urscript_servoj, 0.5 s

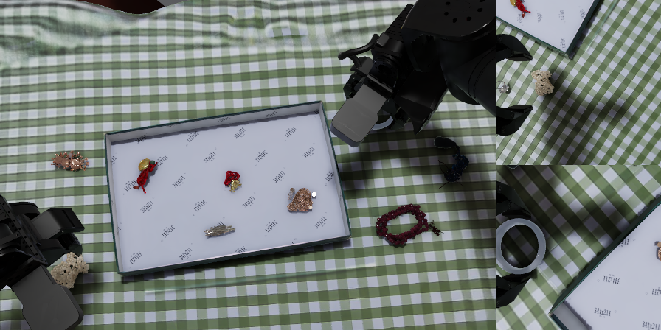R joints -60 -22 91 -40 23 -26 59, 519 -197 11, 0 1 -100, 64 77 1, 72. L joints -86 75 -125 -124 -21 -2 -60, 290 281 99, -5 -4 -100, -56 83 0, 62. Camera 158 27 904, 30 -2 -95, -6 -100 0
servoj([-1.0458, -0.3765, 1.5802, -0.7067, 0.3959, -0.4473, 1.0234]) # right
rq_move(81) # right
servoj([-1.5056, 1.3050, -2.1828, -2.1563, -0.3685, -0.0334, -1.0559]) # left
rq_move(103) # left

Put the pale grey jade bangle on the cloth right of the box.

servoj([-1.0502, -0.4088, 1.5726, -0.7734, 0.3910, -0.4200, 1.0490]) # right
rq_move(47) # right
servoj([-1.5513, 1.2442, -2.1394, -2.0438, -0.2779, -0.1210, -1.0866]) # left
rq_move(0) # left
